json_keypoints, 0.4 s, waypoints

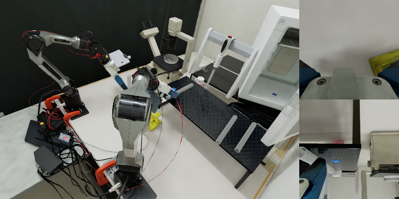R 385 -118 164, 71 -1 -71, 2 100 1, 17. L 287 209 70, 50 -18 -85, -21 -97 8, 142. Camera -196 -567 761, 51 54 -67, 77 -63 7
{"right": {"points": [299.8, -116.9, 249.2, 384.2, -136.8, 164.2, 385.1, -99.4, 164.5]}, "left": {"points": [226.4, 230.2, 171.5, 269.7, 129.8, 76.5, 303.5, 288.1, 63.4]}}

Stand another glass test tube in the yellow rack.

{"right": {"points": [300.0, -117.3, 261.4, 384.5, -128.1, 176.3, 384.8, -108.1, 176.4]}, "left": {"points": [222.8, 232.1, 166.1, 261.2, 133.5, 67.1, 296.8, 291.6, 56.6]}}
